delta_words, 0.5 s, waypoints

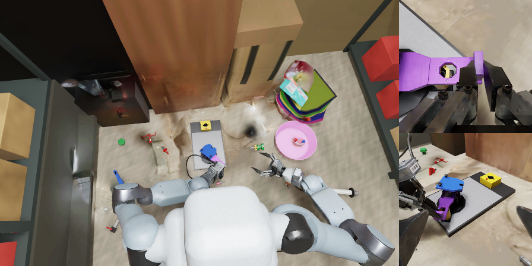R 280 1260 296, -79 36 50, 53 0 85, 90. L 122 1409 300, 48 71 52, 76 -4 -65, 9. Camera 1493, -1 94 34, 100 1 0

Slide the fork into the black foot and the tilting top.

R right 0 tipaway 0 close 1 L left 10 away 9 tipaway 0 close 9
